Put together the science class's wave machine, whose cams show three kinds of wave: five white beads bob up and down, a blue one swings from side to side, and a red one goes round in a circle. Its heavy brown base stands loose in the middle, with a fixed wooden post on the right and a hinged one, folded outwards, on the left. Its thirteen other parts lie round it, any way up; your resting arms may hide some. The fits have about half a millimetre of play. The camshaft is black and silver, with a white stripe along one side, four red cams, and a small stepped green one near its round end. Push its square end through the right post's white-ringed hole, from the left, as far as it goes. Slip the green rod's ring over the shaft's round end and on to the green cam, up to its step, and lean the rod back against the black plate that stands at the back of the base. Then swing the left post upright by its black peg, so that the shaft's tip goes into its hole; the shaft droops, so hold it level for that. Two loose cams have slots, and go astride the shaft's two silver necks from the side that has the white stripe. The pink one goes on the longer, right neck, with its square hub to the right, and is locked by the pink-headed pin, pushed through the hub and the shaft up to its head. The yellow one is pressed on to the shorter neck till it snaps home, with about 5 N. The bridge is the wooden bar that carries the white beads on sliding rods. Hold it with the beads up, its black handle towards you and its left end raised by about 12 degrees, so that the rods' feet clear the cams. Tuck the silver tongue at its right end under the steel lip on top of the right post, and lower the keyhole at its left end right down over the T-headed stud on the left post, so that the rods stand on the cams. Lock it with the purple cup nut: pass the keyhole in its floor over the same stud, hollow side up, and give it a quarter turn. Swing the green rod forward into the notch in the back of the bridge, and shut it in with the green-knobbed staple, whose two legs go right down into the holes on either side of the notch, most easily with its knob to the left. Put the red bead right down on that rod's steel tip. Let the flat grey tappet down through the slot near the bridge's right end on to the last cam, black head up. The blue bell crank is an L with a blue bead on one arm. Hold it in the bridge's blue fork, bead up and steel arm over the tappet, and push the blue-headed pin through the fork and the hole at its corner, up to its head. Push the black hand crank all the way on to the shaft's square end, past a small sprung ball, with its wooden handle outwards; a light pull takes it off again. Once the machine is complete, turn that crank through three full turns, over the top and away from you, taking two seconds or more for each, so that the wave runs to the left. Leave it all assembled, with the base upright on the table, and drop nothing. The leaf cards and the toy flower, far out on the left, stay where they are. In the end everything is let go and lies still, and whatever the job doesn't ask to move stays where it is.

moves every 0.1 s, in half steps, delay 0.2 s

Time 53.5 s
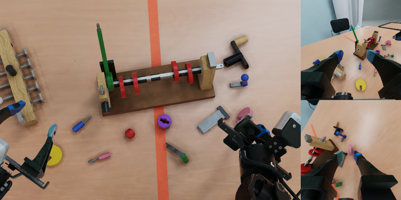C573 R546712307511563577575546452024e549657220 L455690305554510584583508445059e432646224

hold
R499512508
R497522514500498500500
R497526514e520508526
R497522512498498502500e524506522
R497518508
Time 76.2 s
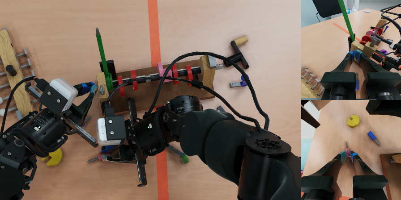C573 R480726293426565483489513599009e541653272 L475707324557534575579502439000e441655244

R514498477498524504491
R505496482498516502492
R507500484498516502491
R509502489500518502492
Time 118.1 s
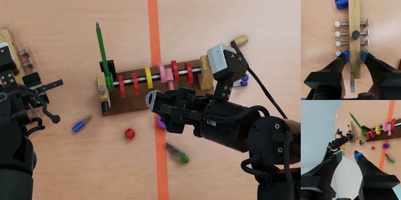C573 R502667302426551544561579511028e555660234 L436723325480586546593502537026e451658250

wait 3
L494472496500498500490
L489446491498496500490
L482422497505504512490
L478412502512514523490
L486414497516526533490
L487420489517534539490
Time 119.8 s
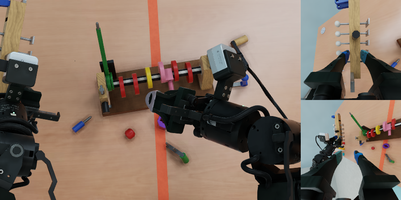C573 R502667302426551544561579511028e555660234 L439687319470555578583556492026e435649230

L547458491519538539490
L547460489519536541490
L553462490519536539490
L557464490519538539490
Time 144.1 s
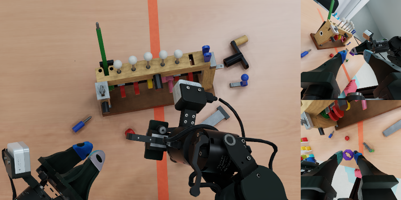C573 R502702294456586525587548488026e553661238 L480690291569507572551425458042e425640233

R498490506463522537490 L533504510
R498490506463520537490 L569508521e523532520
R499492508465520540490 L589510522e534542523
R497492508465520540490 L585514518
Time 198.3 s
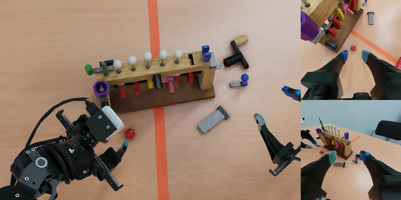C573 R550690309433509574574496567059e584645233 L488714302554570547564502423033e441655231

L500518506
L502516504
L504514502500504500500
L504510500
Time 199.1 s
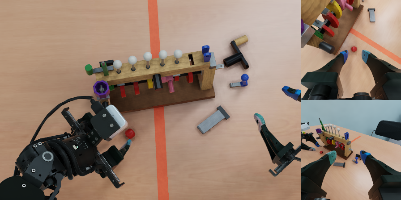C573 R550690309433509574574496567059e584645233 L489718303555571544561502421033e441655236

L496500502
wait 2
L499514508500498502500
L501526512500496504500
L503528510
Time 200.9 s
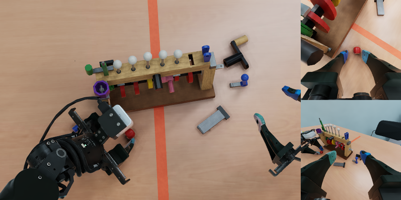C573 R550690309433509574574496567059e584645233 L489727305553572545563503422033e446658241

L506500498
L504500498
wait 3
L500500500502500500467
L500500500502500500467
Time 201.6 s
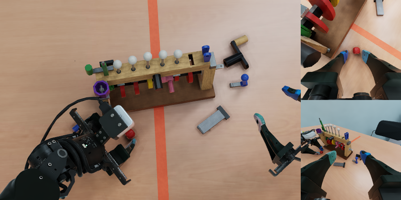C573 R550690309433509574574496567059e584645233 L490727305553572545562503422033e446658241

L500500498500500500481
L500500500500500500484
L500500500500500500484
L500500500500500500484
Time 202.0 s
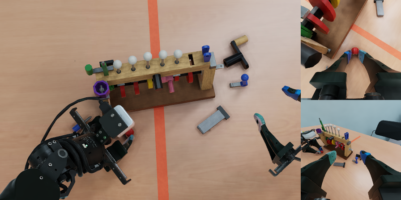C573 R550690309433509574574496567059e584645233 L490727306553572546562503422017e445657240

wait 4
L490492477
L477482456500498500490
L468490446
L469500456
L480500466
L484500477
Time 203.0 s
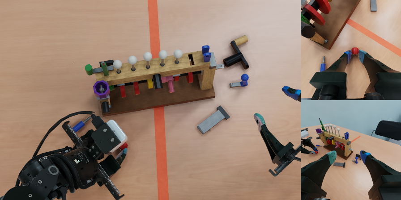C573 R550690309433509574574496567059e584645233 L486725297553572545562503422017e441655234

L487506483
L491510485
L491512487
L493508491
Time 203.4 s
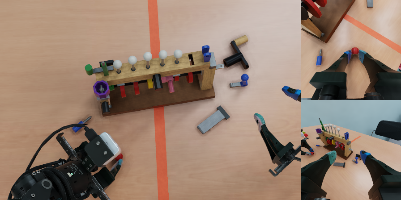C573 R550690309433509574574496567059e584645233 L484725293554571546563503422017e440654231

L494504496
L496502498500502502520
L496502498500502502520
L496502498500500502515
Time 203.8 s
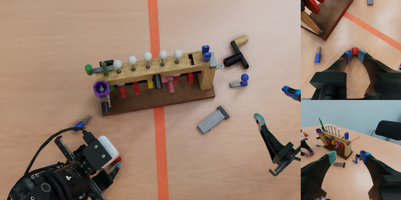C573 R550690309433509574574496567059e584645233 L484726292553571546563503422020e440654231

L496502498
hold
hold
hold
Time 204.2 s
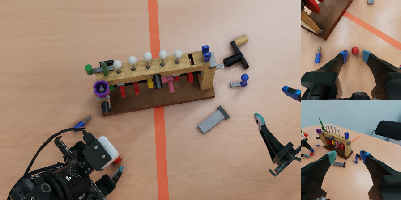C573 R550690309433509574574496567059e584645233 L483726292553571546563504422035e440654231

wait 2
L502498504493500510500
L505498508485498517500
L511490513489498511500
L511492513487500515500
L509496509480500523500
L513492511480500525500
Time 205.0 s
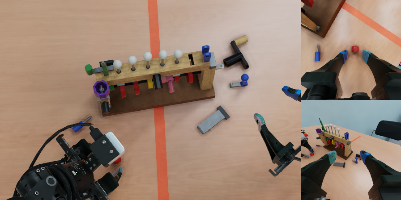C573 R550690309433509574574496567059e584645233 L482728291542583537563503422035e441655232

L513492511480500523500
L511494511480500523500
L509496511480500525500
L509496509489500513500
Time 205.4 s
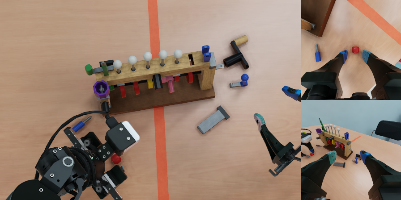C573 R550690309433509574574496567059e584645233 L482728292524594523562503422035e445657236

L509496509
L504498502
L502498502
L504498504
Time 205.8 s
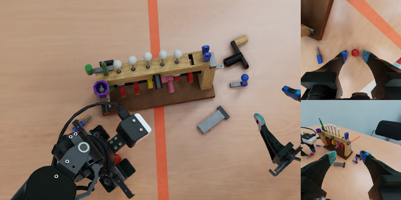C573 R550690309433509574574496567059e584645233 L484727292519597518562503421035e448658240

L502498502
L502498502
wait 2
L504502500500498498494
L504504500498496498494
L500504498
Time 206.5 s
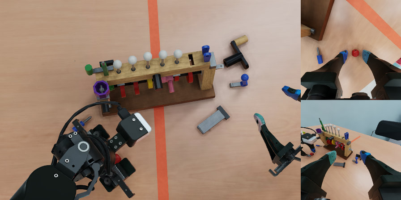C573 R550690309433509574574496567059e584645233 L484727293519597518562503422033e448658240

hold
hold
hold
L502500502500498498470
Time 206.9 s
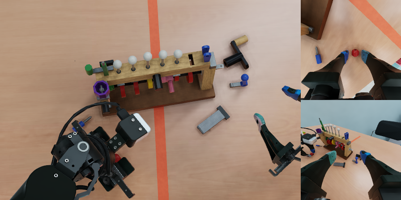C573 R550690309433509574574496567059e584645233 L484728292519597517563502422030e448659240

L502500500500500498470
L500500500500500500483
L500500500500500500484
L500500500500500500484
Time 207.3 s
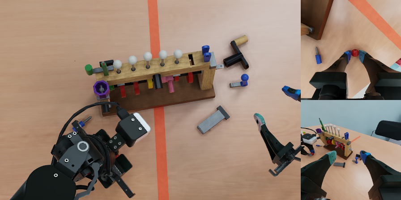C573 R550690309433509574574496567059e584645233 L484728292519597518563502422017e448658240

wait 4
L498472502502500500490
L496446504504500498490
L499414518519498483490
L496400526532496474490
L496396534538496469490
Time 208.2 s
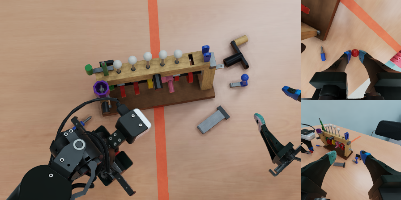C573 R550690309433509574574496567059e584645233 L484718294524595522564502423017e444657237

L498398534541496465490
L496410534541496465490
L496420532541496465490
L496430532539496465490
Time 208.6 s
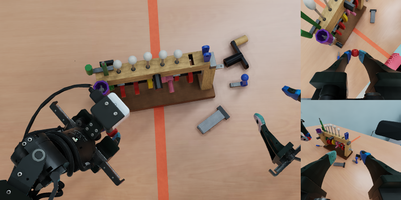C573 R550690309433509574574496567059e584645233 L484698303544575549568508427017e437651230

L496438532539496465490
L494444532539496465490
L492452529538496467490
L492458531538494467490
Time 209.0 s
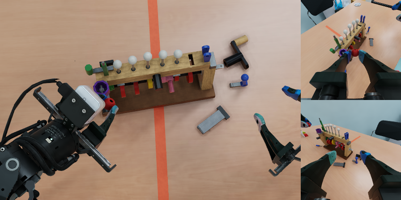C573 R550690309433509574574496567059e584645233 L484682310558543569573510432017e435649226

L494462534539494465490
L493472536539496465490
L495478538539496465490
L498496534537496465490
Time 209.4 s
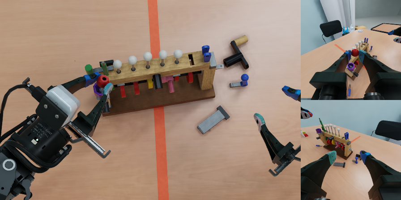C573 R550690309433509574574496567059e584645233 L482672318562505579578510438017e439652228

L497508536539496465490
L502520526524498478490
L507524517509502489490
L506512504
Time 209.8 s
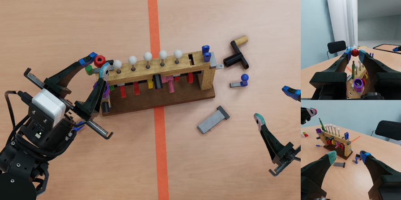C573 R550690309433509574574496567059e584645233 L482672324557471577582506442017e446658236

L500506502
hold
L504500498
L504500498
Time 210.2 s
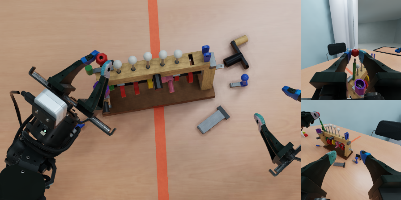C573 R550690309433509574574496567059e584645233 L482673324557468576581506442017e449659240

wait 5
L500504502502498500490
L498508502504498502490
L498508502
L498504502
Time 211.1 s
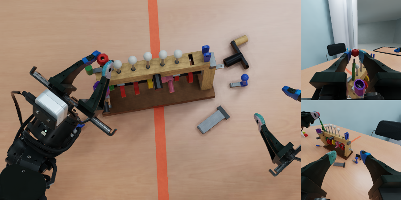C573 R550690309433509574574496567059e584645233 L483673324557468575581507442017e449659241

hold
hold
L500504500
L500506500500498498490
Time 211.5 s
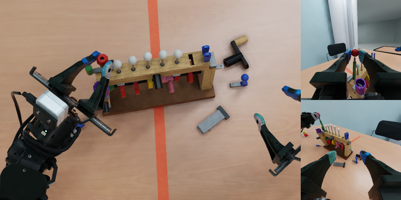C573 R550690309433509574574496567059e584645233 L482674325557468576581508442017e449659242

L500508500
L500508502
L500506502
L500506502
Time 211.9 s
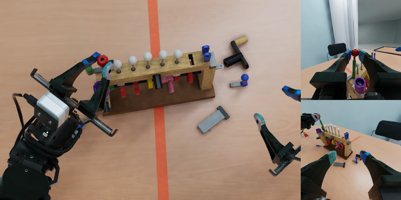C573 R550690309433509574574496567059e584645233 L482675325556467576582507443017e450659242

L500510500
L500514502
L500514502
L500512502
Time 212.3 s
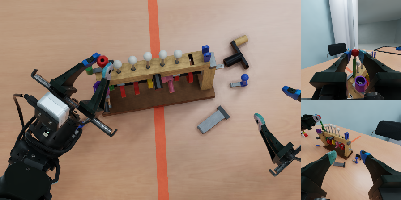C573 R550690309433509574574496567059e584645233 L482677325556467576582507443017e450659244

L500508500
L502506500
hold
hold
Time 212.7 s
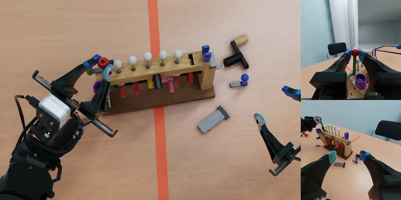C573 R550690309433509574574496567059e584645233 L482678325556467576582507443017e451659245

hold
hold
R482482471487508519481 L500502500500500500514
R464464441475516538481 L500502500500500500512
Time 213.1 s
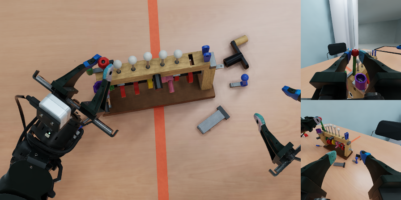C573 R550690309433509574574496567059e584644230 L482678325556467576582507443017e451659245

R453462422469514546479 L500500500500500500509
R457464427465516546489
R463462433463516545488 L485494487
R463464435463516543493 L472490472500498500500
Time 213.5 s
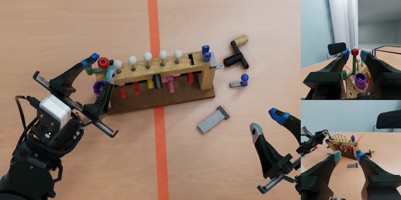C573 R543682297441506580578531555031e584639221 L482679325556467576582507443027e451659244

R466466439461516541491 L485504457489500507500
R466466443459516539494e507446464 L505514452481502515500
R478480466476510522500e507466482 L550530447470506524500
R489492485491500507500 L580542446464510531500
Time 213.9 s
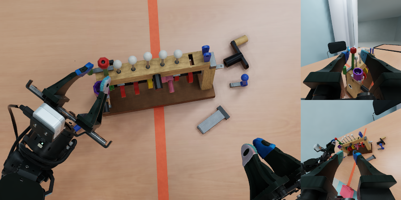C573 R536675286450512585569565532020e584631212 L482680318559475577581508441027e448658237

R500502496 L594550447459512535506
L598554453457512535506
R498502496 L594560469457512535505
R500502496 L598564481458512533500
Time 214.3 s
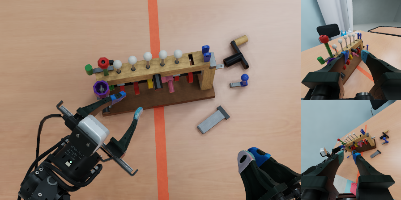C573 R535673284449513585567568530019e585628211 L498692309564516575574510434032e449658228

L592570499460512533500
L589570512462510533500
L585578518462510533500
L585580516460512533500
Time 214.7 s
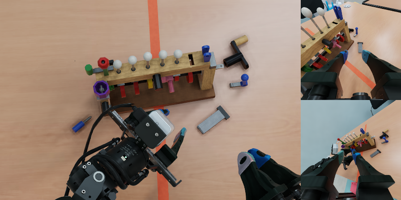C573 R535674284449514585567568529019e585628210 L516708307560553559567506426034e458661233

L549548510476508520500
L516514505494504506500e510498527
L492510497e489500507
L492508497
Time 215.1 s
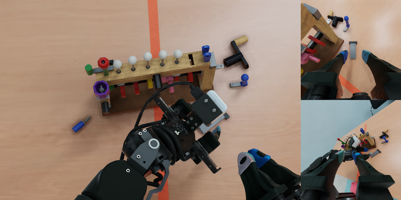C573 R535674284449514585567568529019e585628210 L528717309555570546562502422034e470663244

hold
hold
hold
L500506502
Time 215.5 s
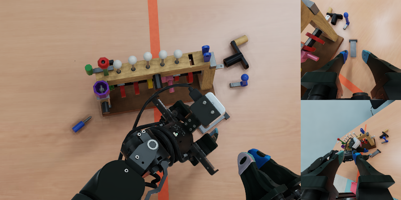C573 R535674284449514585567568529019e585628210 L527718309555570545562502422034e469663244

L500512504
L502516504
L502510502
L506508502e493498518
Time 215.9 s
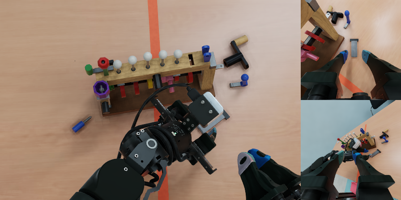C573 R535674284449514585567568529019e585628210 L526720309554571545562502422034e469662246

L506512502e492496522
L504514502
L496518502
L502516502
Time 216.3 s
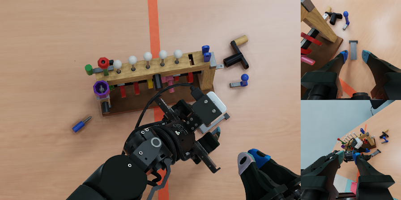C573 R535674284449514585567568529019e585628210 L528722310555570545562502422034e469662248

L502512502
L508510501
L506512502
L506512502e499496520
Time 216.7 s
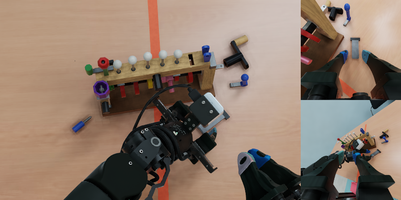C573 R535674284449514585567568529019e585628210 L528724310554571545562502422034e470662250

L504512502500498500500e497494520
L504514502
L498516500
L500508498
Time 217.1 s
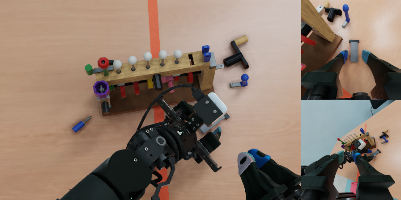C573 R535674284449514585567568529019e585628210 L529727311554570546563502422034e470661253

L504500498
hold
hold
L502500498500502502465
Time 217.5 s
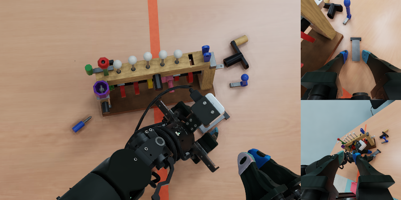C573 R535674284449514585567568529019e585628210 L529727311554570546563502422034e471661253

L502500498500500500465
L500500500500500500480
L500500500500500500482
L500500498500500500482
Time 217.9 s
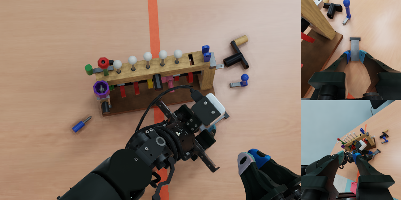C573 R535674284449514585567568529019e585628210 L529727311554571546563502422019e470661253

L500500500500500500482
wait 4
L496474496500500498490
L490448493502500494490
L479422478514500473490
L465414463521502455490
R469514508 L456420449522504451490
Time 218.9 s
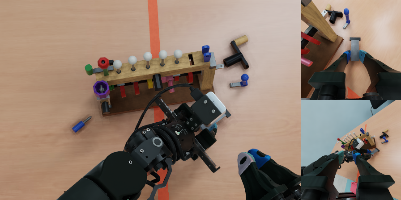C573 R535674284449514585567568529019e584629210 L528718310559564549563501422019e464661248

R439528514500500498500 L456420449524504450490
R424524521 L461416451524504448490
R428516525 L460420449520504449490
R459504519 L455422451520504451490
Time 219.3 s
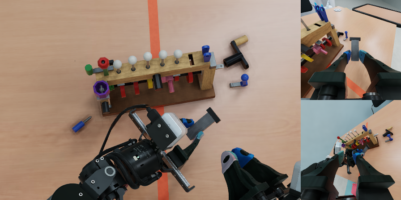C573 R525677286449515585568568529019e580634210 L520701301578529555559492420019e449659237

R485500509 L455422453520504449490
R500502504 L472458470512502471490
R502500504 L491494489502500494490
R502500504 L498504498
